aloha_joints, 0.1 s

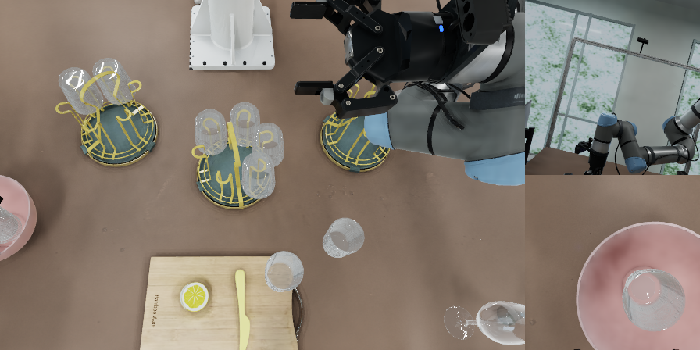R joints 66 -74 96 -87 130 56, 574 -501 174, 1 4 -100, -36 -93 -4, 79. L joints -60 -143 -68 -213 -127 -63, 565 53 542, -1 -100 0, -97 1 25, 88. Camera 834 -16 815, -40 9 -91, 7 100 7
[-1.040, -2.493, -1.189, -3.720, -2.212, -1.106, 1.00, 1.146, -1.291, 1.674, -1.518, 2.274, 0.969, 0.90]

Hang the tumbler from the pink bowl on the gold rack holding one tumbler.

[-1.040, -2.493, -1.189, -3.720, -2.212, -1.106, 1.00, 1.218, -1.376, 1.656, -1.433, 2.311, 1.078, 0.90]
